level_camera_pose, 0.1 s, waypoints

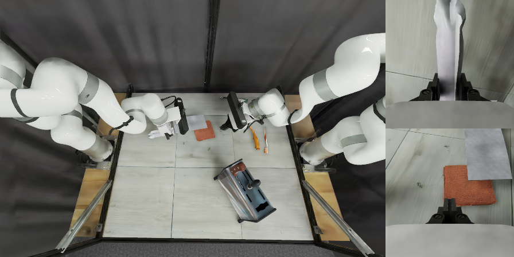R 161 798 385, -68 72 -15, -21 1 98, 0. L -119 821 371, 12 99 4, -21 -1 98, 27. Camera 880, 0 90 43, 100 0 0
R540700346432572485479501598000 L470705343512599504479499598027

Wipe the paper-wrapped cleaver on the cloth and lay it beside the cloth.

R538701346433573484479502598000 L473706344512599504478499598000
